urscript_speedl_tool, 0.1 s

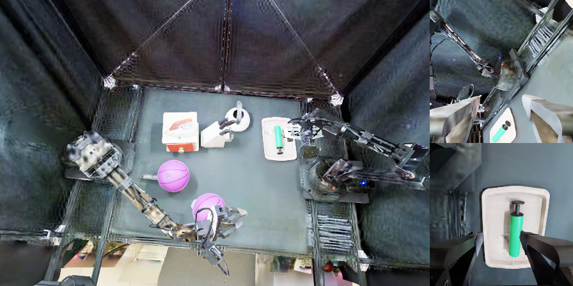R 355 912 398, 0 100 1, -100 0 -1, 46. L 99 786 68, 96 25 15, -15 87 -47, 47. Camera 1042, 2 92 39, 100 -2 0

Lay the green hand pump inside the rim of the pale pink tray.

halt
